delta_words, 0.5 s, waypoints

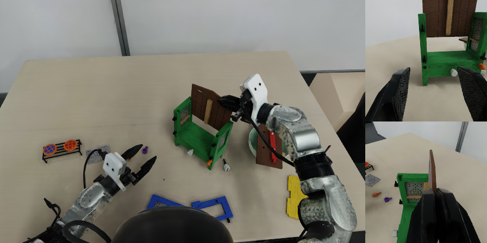R 111 440 424, -74 26 62, 64 0 77, 4. L -81 546 331, 67 -9 74, 74 1 -67, 50. Camera 671, 2 78 63, 100 -2 0

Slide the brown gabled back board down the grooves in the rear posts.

R left 1 down 18 tipaway 0 close 4 L down 1 open 1
